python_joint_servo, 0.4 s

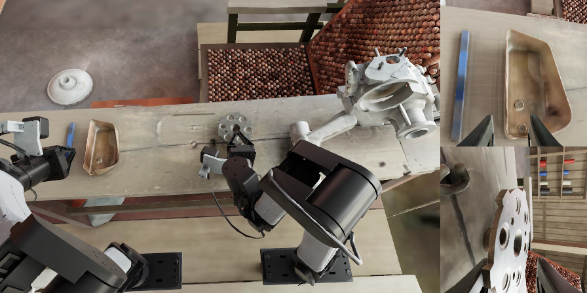R joints 43 105 14 67 38 -70, 316 -51 38, 95 3 -32, 32 -7 94, 36. L joints 51 77 48 -38 37 37, 258 357 115, 67 -14 -73, 2 -98 20, 27. Camera -6 17 715, 41 -3 -91, -4 -100 2
right.servo_j([0.745, 1.838, 0.247, 1.175, 0.666, -1.230])
right.gripper.move(0.036)
left.servo_j([0.891, 1.344, 0.840, -0.665, 0.649, 0.652])
left.gripper.move(0.027)

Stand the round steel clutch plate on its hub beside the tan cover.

right.servo_j([0.748, 1.832, 0.251, 1.156, 0.678, -1.223])
right.gripper.move(0.000)
left.gripper.move(0.028)
